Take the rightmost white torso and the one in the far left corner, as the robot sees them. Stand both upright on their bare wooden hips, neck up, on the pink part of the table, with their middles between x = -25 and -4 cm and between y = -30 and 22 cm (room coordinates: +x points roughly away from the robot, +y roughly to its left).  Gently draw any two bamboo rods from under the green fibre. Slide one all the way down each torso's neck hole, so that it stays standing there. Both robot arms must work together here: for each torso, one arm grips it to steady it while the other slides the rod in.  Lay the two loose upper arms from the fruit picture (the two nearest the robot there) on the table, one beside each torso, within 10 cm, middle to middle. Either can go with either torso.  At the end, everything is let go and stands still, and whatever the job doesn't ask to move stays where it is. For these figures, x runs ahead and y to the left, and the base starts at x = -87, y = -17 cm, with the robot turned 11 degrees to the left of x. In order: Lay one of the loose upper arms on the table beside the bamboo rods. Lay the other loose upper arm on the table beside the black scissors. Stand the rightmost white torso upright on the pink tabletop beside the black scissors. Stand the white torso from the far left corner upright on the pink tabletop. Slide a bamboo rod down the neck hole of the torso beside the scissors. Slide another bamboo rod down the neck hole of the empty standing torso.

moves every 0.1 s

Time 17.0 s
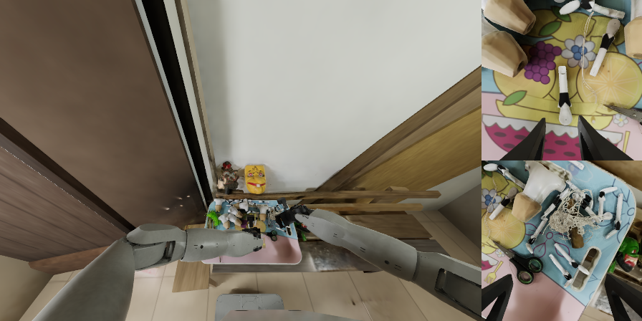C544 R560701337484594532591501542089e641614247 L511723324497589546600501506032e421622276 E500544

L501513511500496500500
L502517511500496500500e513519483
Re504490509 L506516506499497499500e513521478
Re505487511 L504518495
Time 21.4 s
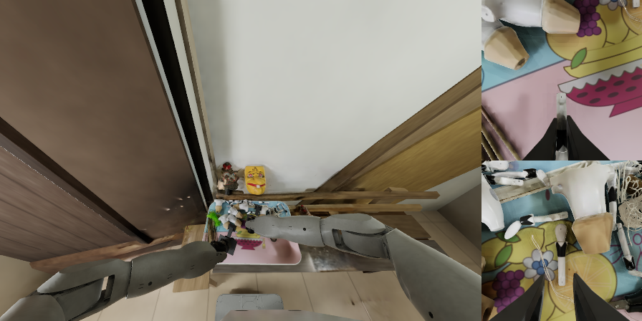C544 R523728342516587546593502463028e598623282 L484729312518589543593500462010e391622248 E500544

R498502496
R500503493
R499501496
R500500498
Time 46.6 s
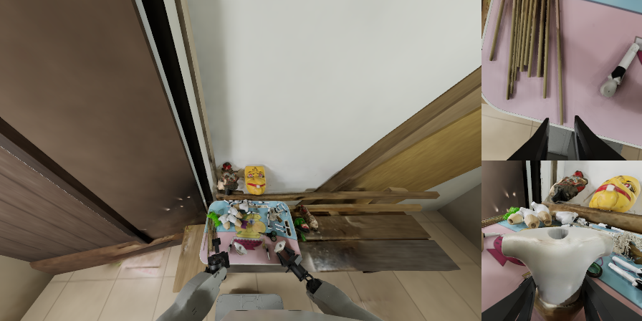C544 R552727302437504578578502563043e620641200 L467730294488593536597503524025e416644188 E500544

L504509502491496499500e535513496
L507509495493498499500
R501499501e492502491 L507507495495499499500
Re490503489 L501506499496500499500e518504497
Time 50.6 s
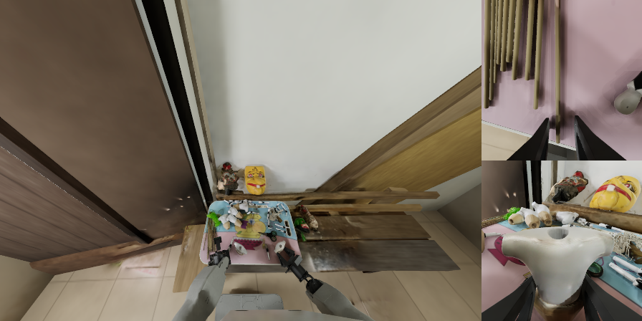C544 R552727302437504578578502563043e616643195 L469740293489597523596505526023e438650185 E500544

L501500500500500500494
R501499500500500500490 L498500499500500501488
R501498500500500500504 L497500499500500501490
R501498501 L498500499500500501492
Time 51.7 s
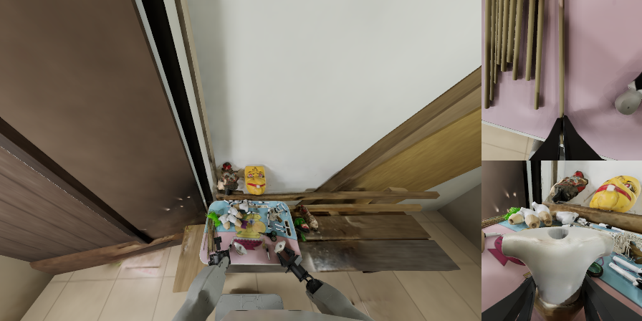C544 R552727302437504578578502563043e616643195 L468740292488597522596506526003e438650185 E500544

L505494494497500498500
L507493492498500497500
L507494486498500497500e508497485
L507494483498500497500e508496482
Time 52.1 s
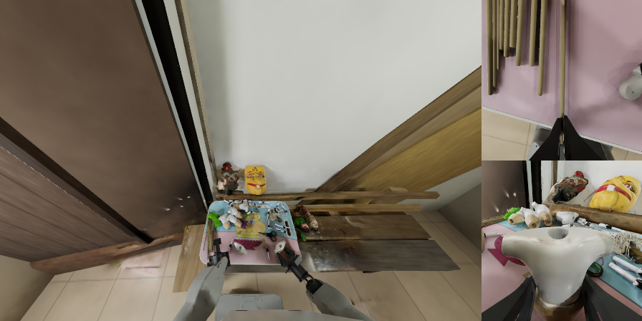C544 R552727302437504578578502563043e616643195 L468739289490598518596505526003e439650182 E500544

L510495480499500496500
L509495480500500496500
L507496481500500497500
L506496482500500498500
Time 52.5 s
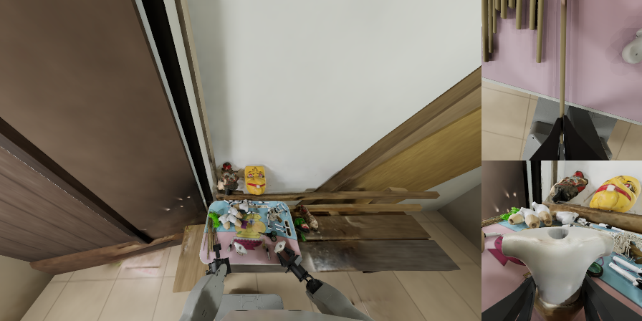C544 R552727302437504578578502563043e616643195 L471738281494598517596502527003e440648176 E500544

L504496489
L505497491501500498500
L505497492
L503497492
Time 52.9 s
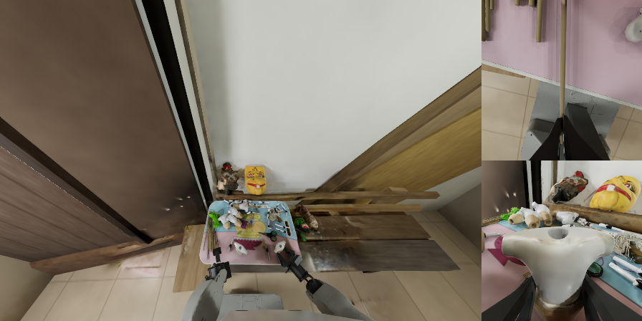C544 R552727302437504578578502563043e616643195 L472738278495598517596500527003e439647173 E500544

L503497493
L503497495e504497491
L504497495e504497491
L506498493
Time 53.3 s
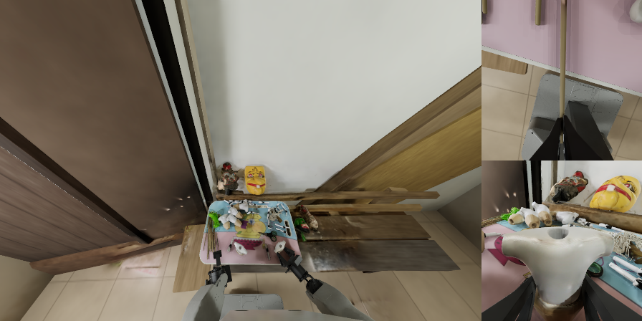C544 R552727302437504578578502563043e616643195 L473739274495598517596500526003e440646170 E500544

L505497496
L502497500
L502496502
L502496502
L502496502
L501496502
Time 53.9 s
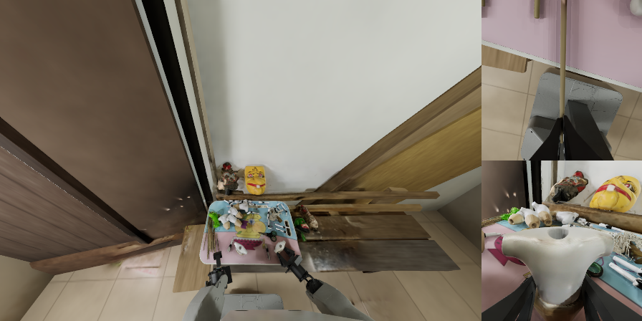C544 R552727302437504578578502563043e616643195 L473739273496598517596500526003e440645169 E500544

L501497502
L501498500
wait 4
L502501501
L504503502499500499500
L503502502499500499525
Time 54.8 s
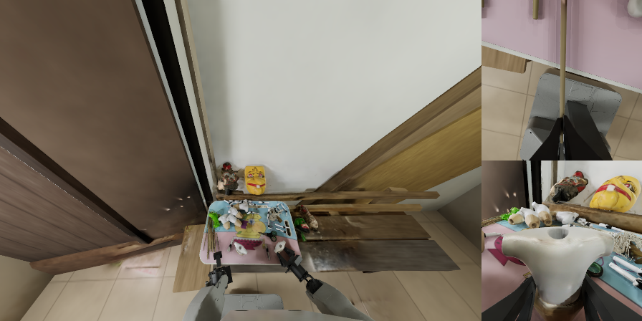C544 R552727302437504578578502563043e616643195 L473739274496598517596499527007e440645169 E500544

L502500502500500499525
L501499501500500500516
hold
hold
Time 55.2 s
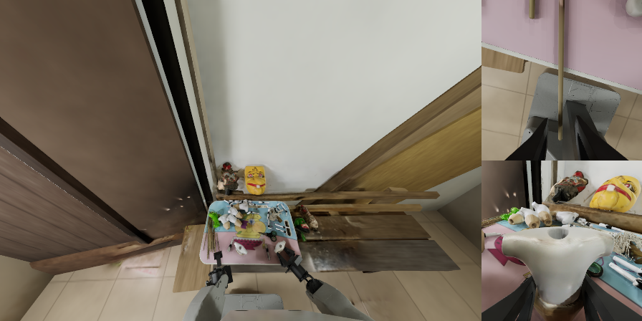C544 R552727302437504578578502563043e616643195 L474739274496598517596499527027e441646170 E500544

hold
L501498501
L499494508
L497490514
L494492526499500499500
L492495535498500500500
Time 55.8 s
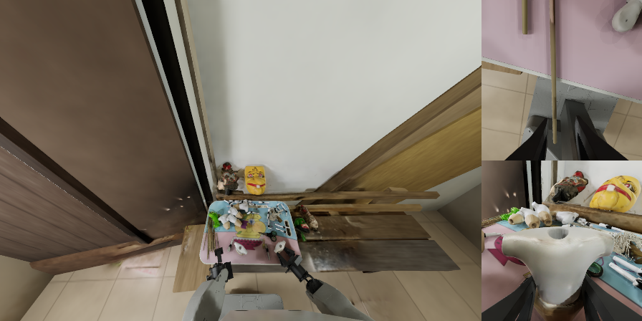C544 R552727302437504578578502563043e616643195 L474738279497599515597499525027e442647174 E500544

L488497543498499501500
L491498540
L495498527499500499500
L495498520
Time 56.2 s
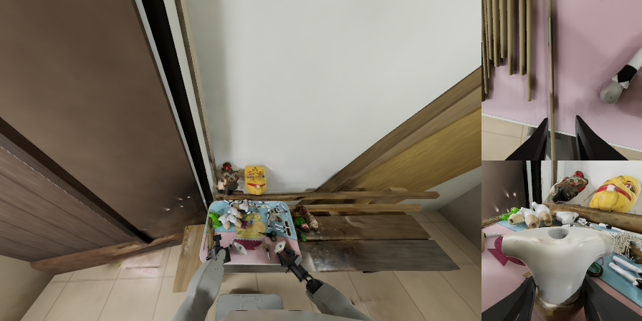C544 R552727302437504578578502563043e616643195 L471737293497599513597499526027e444652186 E500544

L494500517498500500500
L494500517
L496498518499500500500
L497498512e491500515
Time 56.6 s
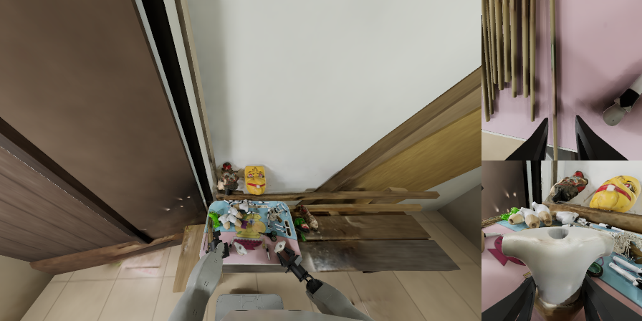C544 R552727302437504578578502563043e616643195 L469738298497599511597500525027e445653191 E500544

L498498509e489500513
L493499508499500501500
L492500508
L496500507
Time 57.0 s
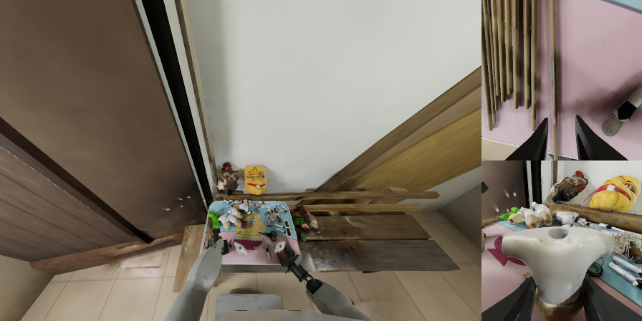C544 R552727302437504578578502563043e616643195 L468738301496599510597501525027e442653195 E500544

L498499508e489499512
L498499508e486498512
L493498506
L494499502
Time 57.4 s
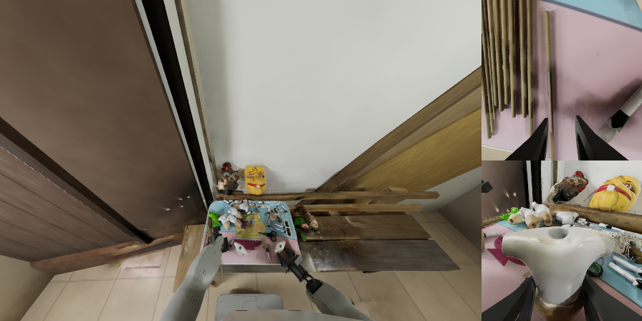C544 R552727302437504578578502563043e616643195 L468737304497599510597500525027e439653198 E500544

L497499500
L498499500
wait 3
L496502498499500501500
L494504497
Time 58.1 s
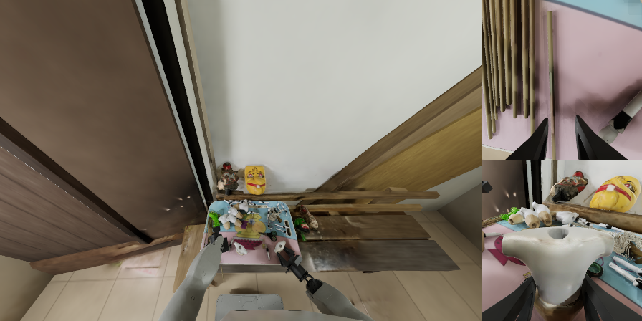C544 R552727302437504578578502563043e616643195 L467738303497600509597501525027e439653199 E500544

L495505498
L496504500499500501500e487497507
L497504500e485496509
L496503503
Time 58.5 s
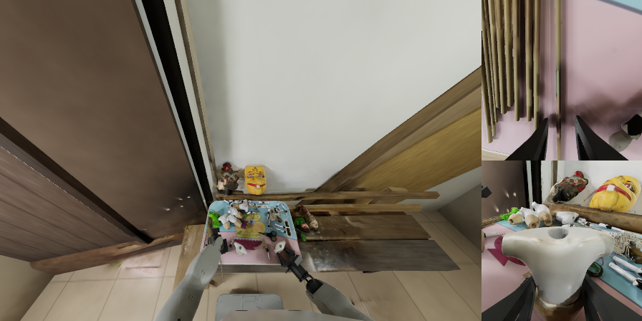C544 R552727302437504578578502563043e616643195 L466740302496600507597502525027e435653200 E500544

L497501503
L498501502
L498501502501500501494
L498501502501500501494
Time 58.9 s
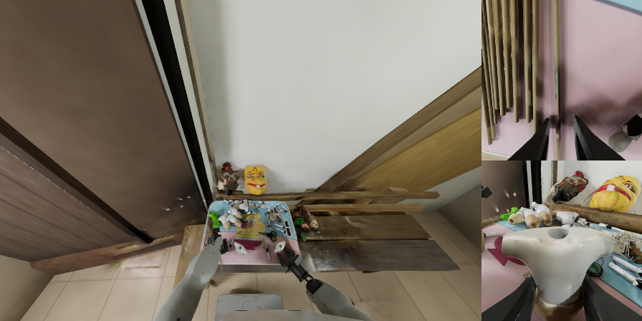C544 R552727302437504578578502563043e616643195 L467740302496600508597502525022e435653201 E500544

L496500502501499501488
L496500501500499501489
L496501501500500501491
L498501500500500501494
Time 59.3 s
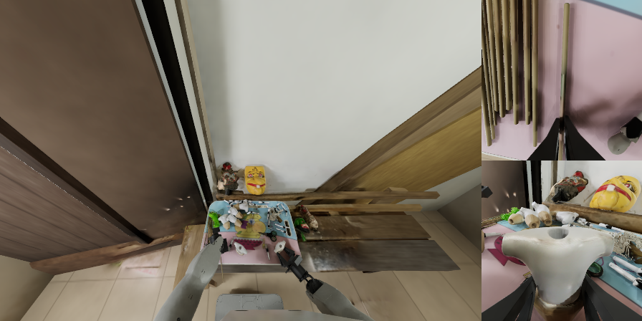C544 R552727302437504578578502563043e616643195 L466741303496600508597502525004e435653201 E500544

L499500499500500500495
hold
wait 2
L500487500501501499504
L500474499503502499500
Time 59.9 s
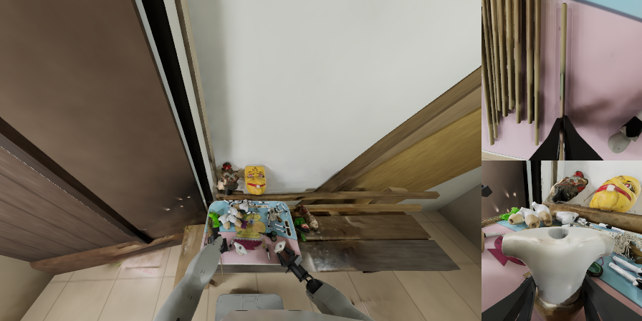C544 R552727302437504578578502563043e616643195 L466738303496599509597502525004e434652200 E500544

L501456498506504498500e479491484
L503447496507505496500e484491477
L504449497511508495500
L511456496514510494500
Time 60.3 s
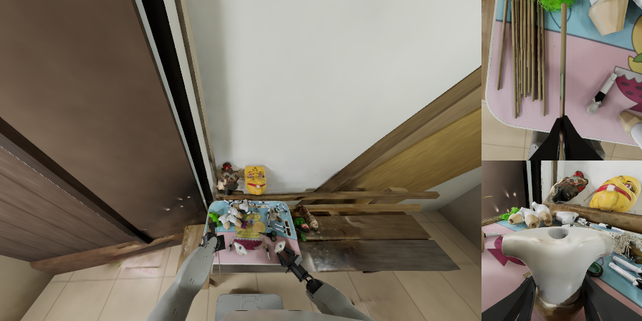C544 R552727302437504578578502563043e616643195 L467718305503597523598493518004e426649193 E500544

L514465494514512493500
L509471495514511495500e445473496
L508474498515511495500e444472501
L510471500517513494500e448470502
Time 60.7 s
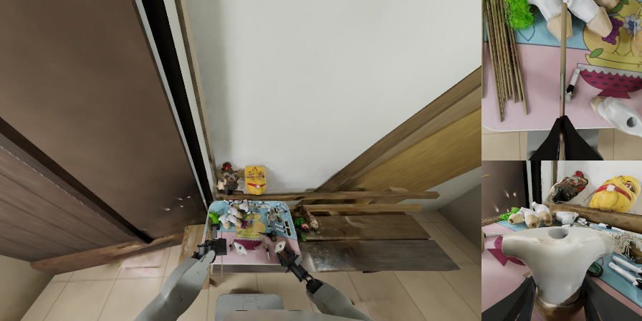C544 R552727302437504578578502563043e616643195 L473710303515592537598483504004e411642189 E500544

L511468501518513494500e455472500
L512471498517512494500
L512476497515511494500
L516478495514511494500
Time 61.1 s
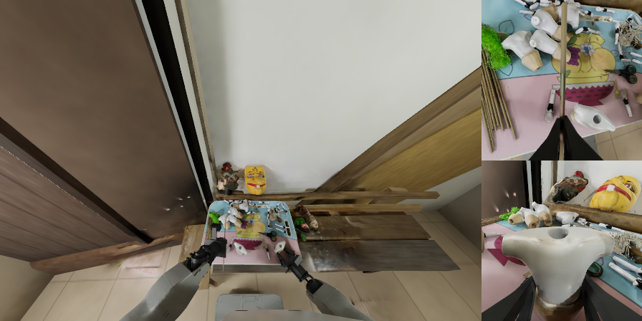C544 R552727302437504578578502563043e616643195 L478697305533575557595475479004e396632190 E500544

L519477496514511494500
L522476497515512493500
L524478498515511494500
L525480497515511494500
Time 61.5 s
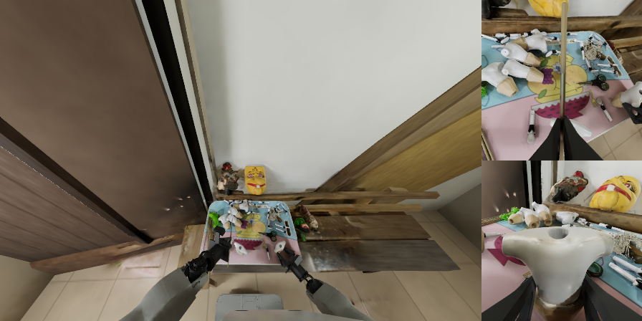C544 R552727302437504578578502563043e616643195 L488689304549558565587473459004e391628190 E500544

L531480497514511493500
L533481499514510494500
L522487501509506496500e508506500
L524489501508505496500e513509500
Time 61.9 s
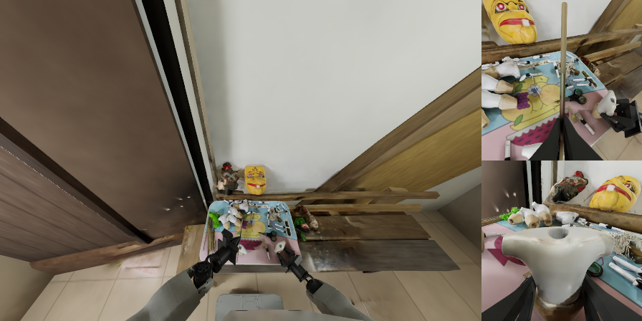C544 R552727302437504578578502563043e616643195 L499683303561542567579475444004e393630191 E500544

L533489498510507495500
L533489499510507495500
L534489499509507495500
L535488500510507495500
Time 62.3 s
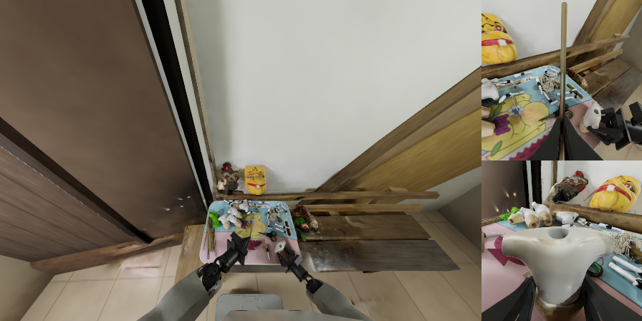C544 R552727302437504578578502563043e616643195 L510680302569531566573478435004e397634192 E500544

L535488501510507495500
L537488500510507494500
L538488500511507494500
L537489500510507495500
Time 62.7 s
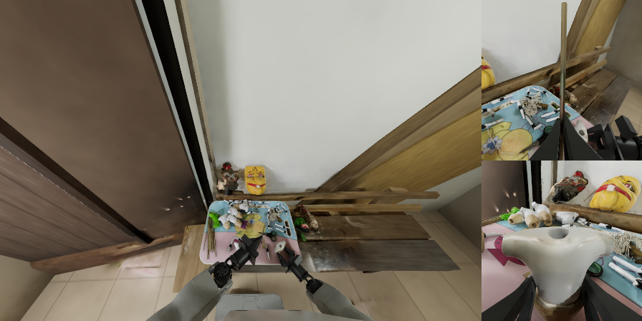C544 R552727302437504578578502563043e616643195 L526676301578514561563485424004e406640196 E500544

L537488500510507495500
L537487501511507495500e527514509
L535488500510507495500e527513508
L532490499508506495500
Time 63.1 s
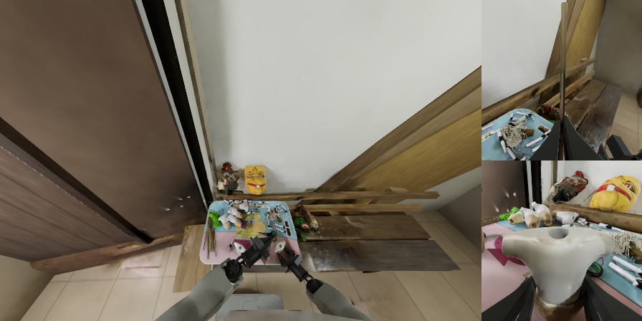C544 R552727302437504578578502563043e616643195 L539673301584500555554492417004e415645200 E500544

L526492499506505496500
L520494501505503498500
L516495501504503498500
L514496499503502498500
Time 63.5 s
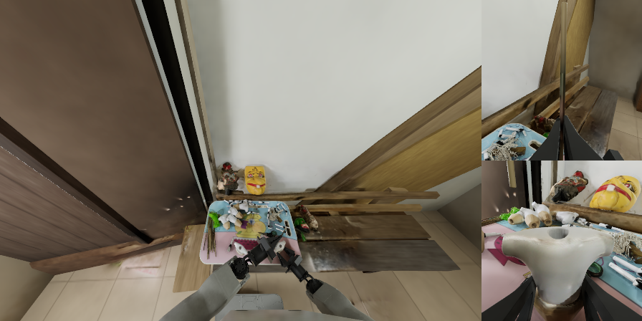C544 R552727302437504578578502563043e616643195 L546672301586494551550496414004e420648203 E500544

L512497499502502499500
L511497498502502499500
L510497500
L509497500502501499500
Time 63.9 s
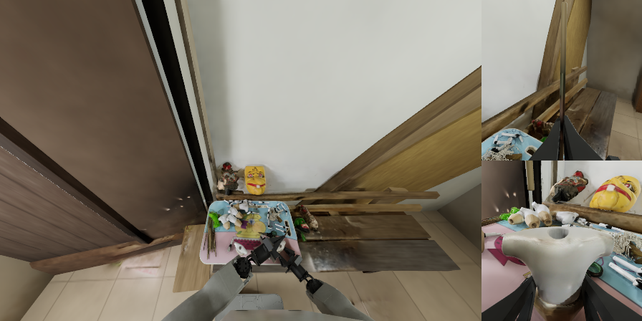C544 R552727302437504578578502563043e616643195 L550672301587492549549498413004e423649204 E500544

L510498499502502499500
L508498498
L505497499
L503496499
